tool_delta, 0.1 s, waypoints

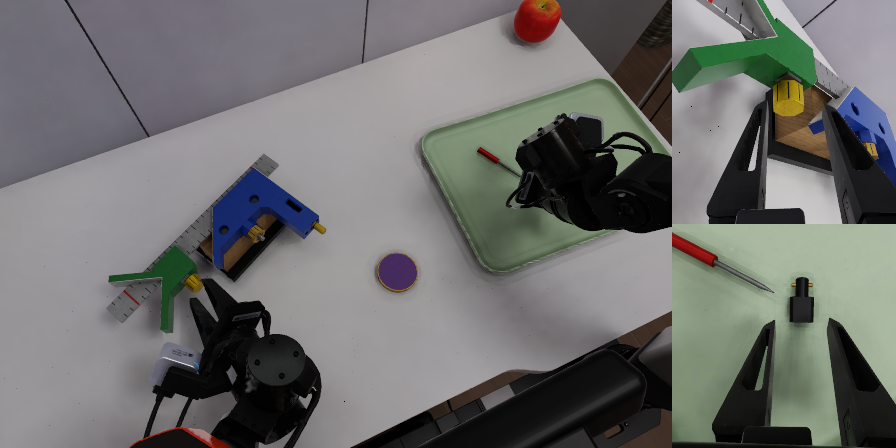R 315 637 354, 15 80 58, 97 -1 -25, 31. L -171 602 175, -58 22 78, 45 -71 54, 33. Camera 687, 0 91 41, 100 0 0

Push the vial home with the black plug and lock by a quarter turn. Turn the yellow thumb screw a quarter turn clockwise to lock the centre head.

R500501504500496500501 L496496507503498500499
